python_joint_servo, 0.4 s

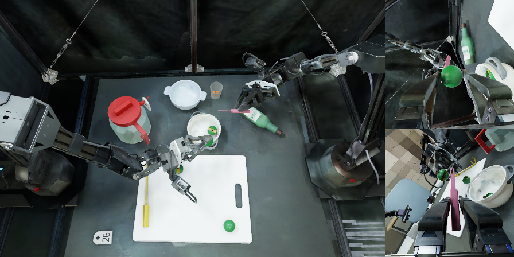R joints -64 26 32 82 94 -101, 174 -141 136, -59 80 -2, 56 40 -72, 13. L joints -6 17 41 -35 -55 115, 61 -31 142, 37 -92 -14, 4 17 -98, 35. Camera -223 11 811, 44 0 -90, -3 -100 -1
right.servo_j([-1.119, 0.447, 0.557, 1.425, 1.636, -1.766])
right.gripper.move(0.013)
left.servo_j([-0.102, 0.290, 0.724, -0.618, -0.959, 2.000])
left.gripper.move(0.035)

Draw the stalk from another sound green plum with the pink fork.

right.gripper.move(0.000)
left.servo_j([-0.086, 0.384, 0.661, -0.726, -1.160, 2.282])
left.gripper.move(0.031)
